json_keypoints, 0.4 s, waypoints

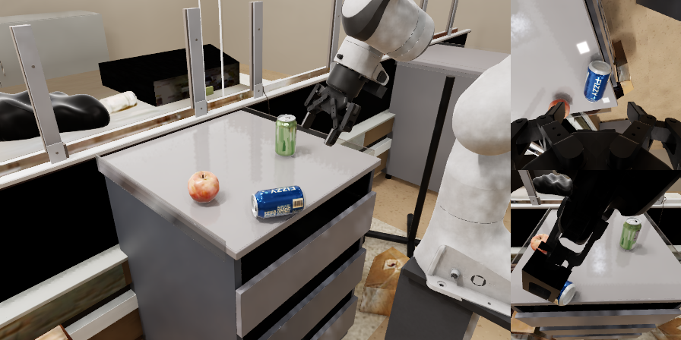R 333 22 196, 20 41 -89, -95 32 -7, 85. Camera -137 694 545, 62 -62 -48, -71 -70 0
{"arm": {"points": [308.6, -27.1, 303.1, 382.4, 5.2, 199.9, 283.3, 38.7, 192.8]}}

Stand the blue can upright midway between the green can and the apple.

{"arm": {"points": [299.2, -17.0, 155.9, 387.7, 29.8, 71.4, 297.2, 82.8, 71.2]}}
